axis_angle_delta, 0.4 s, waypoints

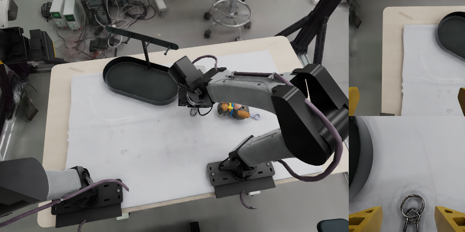R 257 -136 41, 45 -9 -89, -19 -98 0, 47. L 274 273 309, 47 1 -88, 0 -100 -1, 94. Camera -124 -2 696, 44 -8 -89, -17 -99 0

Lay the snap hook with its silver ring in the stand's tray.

right position: -0.3 -0.4 -3.5; rotation: -0.33 0.94 0.11 1.0; gripper: 4.7
left position: 0.0 0.0 0.0
